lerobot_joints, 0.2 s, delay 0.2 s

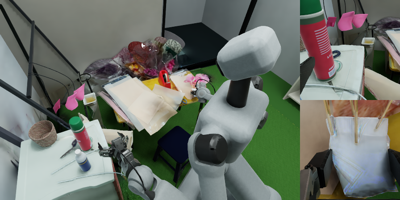R joints -84 67 40 110 63 -20 65, 350 -525 36, 36 -61 -71, -85 -52 1, 63. L joints 98 -62 -72 -134 -39 32 25, 422 342 349, 94 -23 -27, -24 -97 -3, 100. Camera -47 593 1135, 43 -54 -73, -78 -63 0
{"right_j1.pos": -84.2, "right_j2.pos": 67.3, "right_j3.pos": 39.6, "right_j4.pos": 110.1, "right_j5.pos": 62.9, "right_j6.pos": -20.4, "right_j7.pos": 64.6, "right_grip.pos": 63, "left_j1.pos": 98.3, "left_j2.pos": -62.4, "left_j3.pos": -72.1, "left_j4.pos": -133.9, "left_j5.pos": -38.9, "left_j6.pos": 31.6, "left_j7.pos": 25.2, "left_grip.pos": 100}

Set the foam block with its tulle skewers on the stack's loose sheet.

{"right_j1.pos": -84.9, "right_j2.pos": 63.2, "right_j3.pos": 41.5, "right_j4.pos": 121.7, "right_j5.pos": 70.5, "right_j6.pos": -28.5, "right_j7.pos": 70.5, "right_grip.pos": 22, "left_j1.pos": 98.3, "left_j2.pos": -62.4, "left_j3.pos": -72.1, "left_j4.pos": -133.9, "left_j5.pos": -38.9, "left_j6.pos": 31.6, "left_j7.pos": 25.2, "left_grip.pos": 100}
